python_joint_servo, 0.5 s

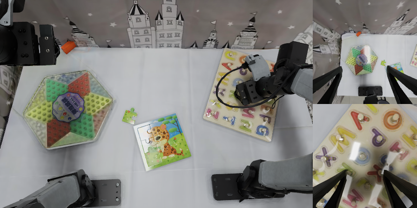R joints -17 89 43 -27 -12 -34, 294 -285 23, 32 11 -94, 33 -95 0, 80. L joints 12 76 98 -84 6 10, 271 271 314, 47 0 -88, 0 -100 0, 98. Camera 10 38 684, 35 -3 -94, -4 -100 1
right.servo_j([-0.295, 1.561, 0.749, -0.469, -0.205, -0.602])
right.gripper.move(0.080)
left.servo_j([0.210, 1.324, 1.705, -1.467, 0.100, 0.183])
left.gripper.move(0.098)

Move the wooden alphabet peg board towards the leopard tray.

right.servo_j([-0.258, 1.428, 0.822, -0.658, -0.173, -0.494])
right.gripper.move(0.069)
